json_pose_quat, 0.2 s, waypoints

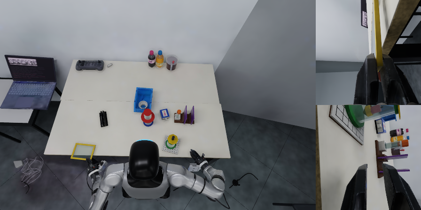R 152 -269 61, 80 52 -28, 37 -7 93, 19. L 116 373 10, 84 54 -5, -3 -3 -100, 5. Camera -102 -35 1129, 48 -2 -88, 0 -100 2
{"right": {"position": [0.152, -0.269, 0.061], "rotation": [0.213, 0.471, 0.646, 0.561], "gripper": 0.019}, "left": {"position": [0.116, 0.373, 0.010], "rotation": [0.604, -0.638, 0.343, -0.333], "gripper": 0.005}}

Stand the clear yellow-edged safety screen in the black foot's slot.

{"right": {"position": [0.153, -0.269, 0.061], "rotation": [0.211, 0.471, 0.646, 0.562], "gripper": 0.020}, "left": {"position": [0.161, 0.392, 0.069], "rotation": [0.516, -0.671, 0.302, -0.439], "gripper": 0.000}}
